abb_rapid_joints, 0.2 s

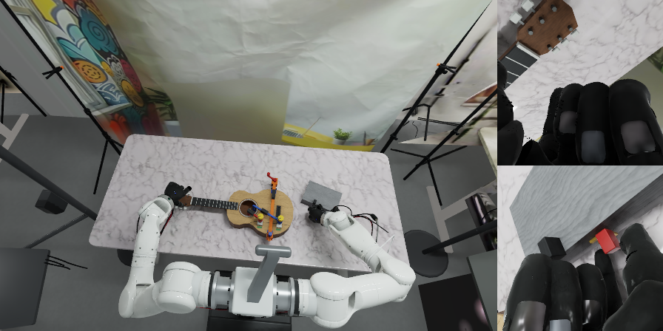R joints -53 -24 17 -90 -121 -19 -13, 454 -335 38, 27 -45 -85, -41 -85 33, 24, tips 20 -137 207, 31 -155 192, 12 -122 113, 25 -126 115, 25 -115 98. L joints 105 -49 -108 -110 69 -35 -30, 426 377 175, -1 -11 -99, 100 -6 0, 57, tips -31 132 197, -20 198 201, -9 130 109, -4 126 98, 9 126 85. Camera -80 13 1416, 50 3 -87, 7 -100 0
T_ROB_R: MoveAbsJ [-52.8,-24.3,17.1,-90.4,-121.0,-19.2,-13.0], vmax, fine, tool0;
T_ROB_R: g_MoveTo 23.9;
T_ROB_R: Set_thumb [19.5,-137.3,207.0];
T_ROB_R: Set_index [30.7,-154.6,192.2];
T_ROB_R: Set_middle [12.4,-121.8,112.7];
T_ROB_R: Set_ring [25.3,-125.8,114.8];
T_ROB_R: Set_little [25.1,-115.0,98.0];
T_ROB_L: MoveAbsJ [104.9,-49.4,-107.8,-110.3,69.3,-34.8,-29.6], vmax, fine, tool0;
T_ROB_L: g_MoveTo 56.7;
T_ROB_L: Set_thumb [-30.6,132.0,196.8];
T_ROB_L: Set_index [-19.8,197.9,200.8];
T_ROB_L: Set_middle [-8.6,130.1,108.9];
T_ROB_L: Set_ring [-4.0,126.4,97.5];
T_ROB_L: Set_little [8.6,125.7,85.1];

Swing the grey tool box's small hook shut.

T_ROB_R: MoveAbsJ [-52.4,-23.6,17.5,-91.5,-120.5,-20.4,-13.0], vmax, fine, tool0;
T_ROB_R: g_MoveTo 27.5;
T_ROB_R: Set_thumb [20.3,-138.0,206.5];
T_ROB_L: g_MoveTo 58.7;
T_ROB_L: Set_thumb [-30.3,132.1,196.7];
T_ROB_L: Set_index [-19.7,197.8,200.8];
T_ROB_L: Set_ring [-3.9,126.4,97.6];
